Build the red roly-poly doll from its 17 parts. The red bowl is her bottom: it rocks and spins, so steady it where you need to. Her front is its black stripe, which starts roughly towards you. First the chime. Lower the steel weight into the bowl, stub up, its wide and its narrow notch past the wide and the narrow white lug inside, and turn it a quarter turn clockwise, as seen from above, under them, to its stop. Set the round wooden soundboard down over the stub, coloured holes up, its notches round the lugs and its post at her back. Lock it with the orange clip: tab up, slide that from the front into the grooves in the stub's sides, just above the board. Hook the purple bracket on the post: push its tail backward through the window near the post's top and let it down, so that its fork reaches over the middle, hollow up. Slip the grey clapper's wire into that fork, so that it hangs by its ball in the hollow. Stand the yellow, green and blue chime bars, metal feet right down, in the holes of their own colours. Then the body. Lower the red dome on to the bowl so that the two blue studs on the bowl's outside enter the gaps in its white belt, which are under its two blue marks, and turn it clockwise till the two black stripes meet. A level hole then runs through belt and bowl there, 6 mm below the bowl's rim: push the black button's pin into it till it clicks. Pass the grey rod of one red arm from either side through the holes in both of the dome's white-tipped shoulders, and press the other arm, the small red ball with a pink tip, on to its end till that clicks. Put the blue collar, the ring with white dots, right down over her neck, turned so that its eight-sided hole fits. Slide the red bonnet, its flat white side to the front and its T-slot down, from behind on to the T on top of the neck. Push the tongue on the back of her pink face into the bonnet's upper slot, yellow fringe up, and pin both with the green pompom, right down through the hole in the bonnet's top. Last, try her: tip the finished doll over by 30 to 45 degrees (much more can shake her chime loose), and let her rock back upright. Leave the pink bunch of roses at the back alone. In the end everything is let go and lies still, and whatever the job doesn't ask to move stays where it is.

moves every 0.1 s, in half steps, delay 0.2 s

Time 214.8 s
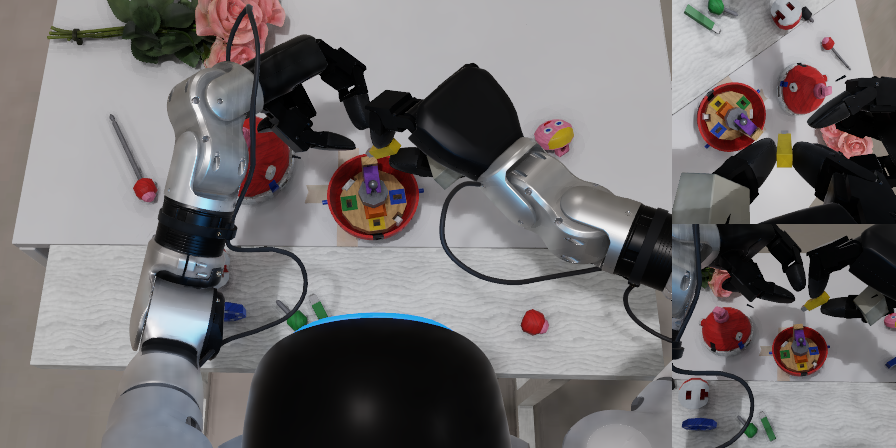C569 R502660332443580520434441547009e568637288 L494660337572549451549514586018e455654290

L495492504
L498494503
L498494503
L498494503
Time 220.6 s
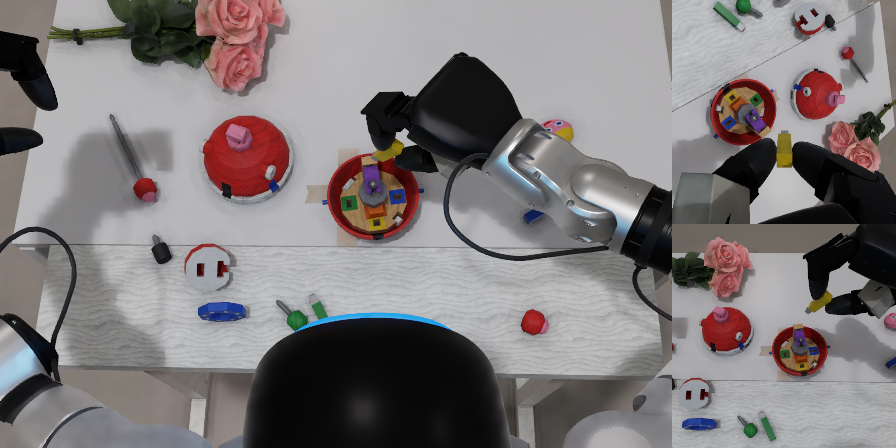C569 R503660331450586514424449540009e568634289 L431632328561579495539475589019e425641277

R495532497502480476494
R490546497500472470494
R491552495500470468494
R491558495500470468494
R492562493500472468494
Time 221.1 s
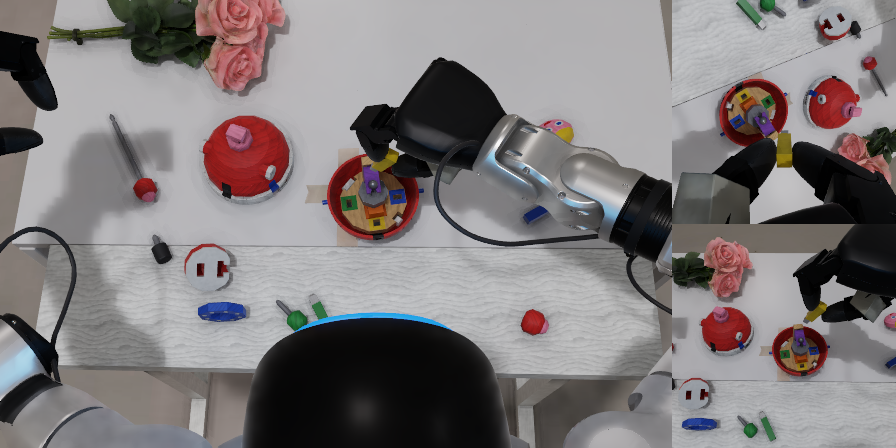C569 R502665331460591509414459530009e565634291 L431632328561579495539475589019e425641277

R490566494500472468494
R491562495500474470494
R497546498500480479494
R500538500499484481494
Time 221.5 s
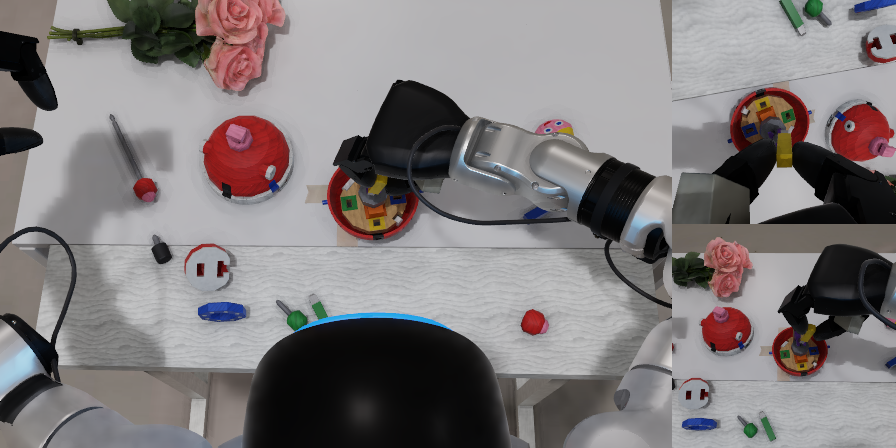C569 R500675329476597503404476513009e559635295 L431632328561579495539475589019e425641277

R498532499501484482494
R497532498501484482494
R498526499501488487494
R500520500500490488494
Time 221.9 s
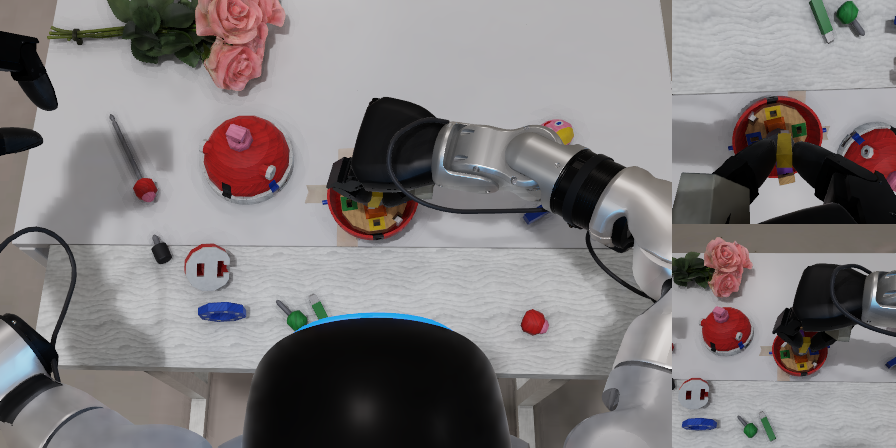C569 R499682329487599501401487502009e554637298 L431632328561579495539475589019e425641277

R499516502500490488494
R499516502500488488494
R499518502501488487494
R502518501501488487494
